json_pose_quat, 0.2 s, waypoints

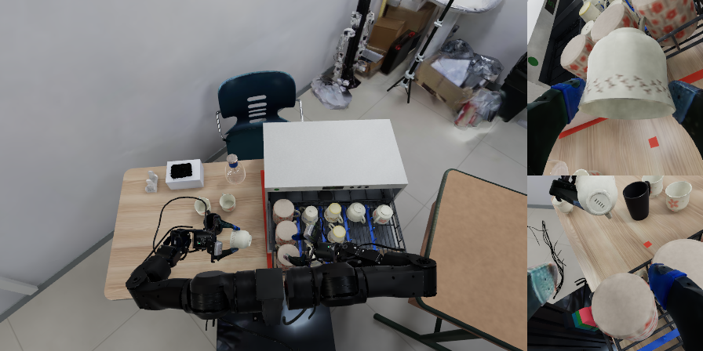R 166 -68 255, 32 86 -39, 85 -44 -29, 73. L 219 106 216, 5 -95 -32, -78 16 -60, 67. Camera -129 16 1263, 50 -2 -87, -7 -100 -2
{"right": {"position": [0.166, -0.068, 0.255], "rotation": [0.384, -0.752, -0.362, -0.395], "gripper": 0.073}, "left": {"position": [0.219, 0.106, 0.216], "rotation": [0.236, 0.368, -0.724, 0.534], "gripper": 0.067}}

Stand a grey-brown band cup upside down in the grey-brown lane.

{"right": {"position": [0.178, -0.033, 0.261], "rotation": [0.427, -0.712, -0.327, -0.453]}, "left": {"position": [0.210, 0.055, 0.237], "rotation": [0.296, 0.327, -0.663, 0.605], "gripper": 0.026}}
